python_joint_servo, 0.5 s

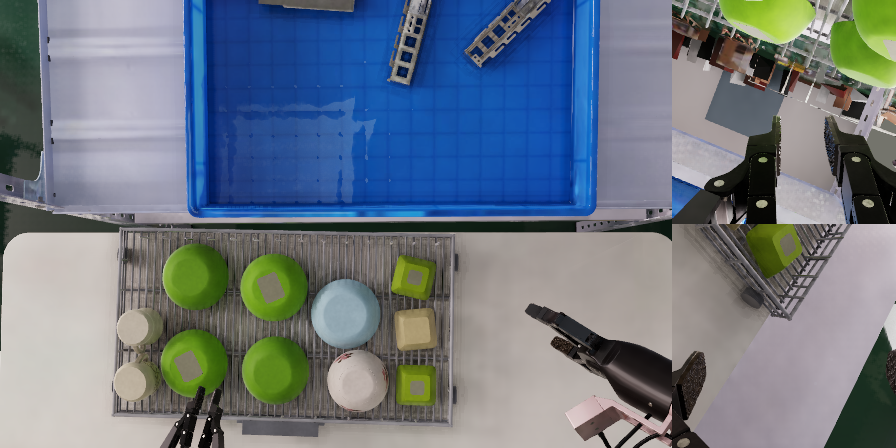R joints 74 -42 -60 77 -79 -48 -42, 477 -91 227, 34 62 -71, 49 52 70, 97. L joints -8 44 44 -33 -37 69 -137, 340 410 140, 92 -19 -36, 4 92 -38, 26. Camera 542 163 1366, 6 4 -100, 3 -100 -4
right.servo_j([1.285, -0.742, -1.040, 1.345, -1.380, -0.833, -0.734])
right.gripper.move(0.097)
left.servo_j([-0.134, 0.777, 0.772, -0.568, -0.646, 1.196, -2.392])
left.gripper.move(0.026)

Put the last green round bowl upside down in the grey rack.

right.gripper.move(0.098)
left.servo_j([-0.319, 0.612, 0.833, -0.630, -0.579, 1.125, -2.560])
